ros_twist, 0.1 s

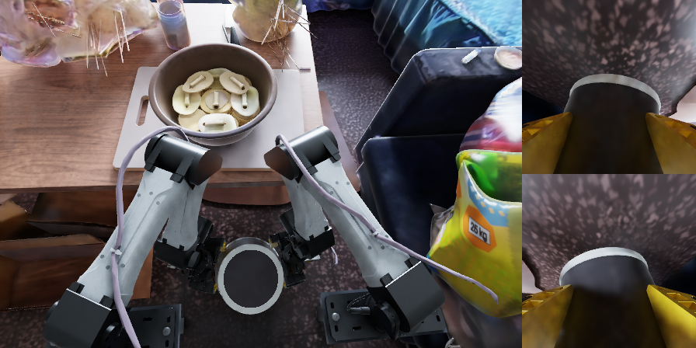R 147 -93 127, -7 35 -93, -97 -23 -1, 94. L 147 93 128, -6 -37 -93, 97 -24 3, 92. Camera 15 3 983, 45 -7 -89, -8 -100 4

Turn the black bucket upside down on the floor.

right_twist: {linear: {x: -0.012, y: -0.056, z: -0.023}, angular: {x: -0.23, y: -0.01, z: -0.06}}
right_gripper: {position: 0.094}
left_twist: {linear: {x: -0.015, y: 0.060, z: -0.020}, angular: {x: 0.26, y: 0.00, z: 0.05}}
left_gripper: {position: 0.090}
